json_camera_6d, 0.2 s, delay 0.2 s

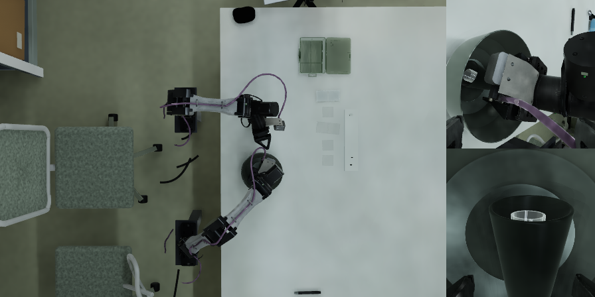R 170 120 1934, 5 -17 98, 93 36 1, 56. L 176 -29 1759, 35 74 57, 1 60 -80, 67. Camera 1987, -1 2 -100
{"right": {"position": [0.170, 0.120, 1.934], "rotation": [0.353, -0.918, -0.182, 0.934, 0.356, 0.014], "gripper": 0.056}, "left": {"position": [0.176, -0.029, 1.759], "rotation": [0.937, -0.285, -0.201, 0.013, 0.604, -0.797], "gripper": 0.067}}

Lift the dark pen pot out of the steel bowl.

{"right": {"position": [0.173, 0.116, 1.954], "rotation": [0.367, -0.909, -0.197, 0.928, 0.373, 0.006], "gripper": 0.056}, "left": {"position": [0.176, -0.029, 1.759], "rotation": [0.937, -0.285, -0.201, 0.013, 0.604, -0.797], "gripper": 0.067}}
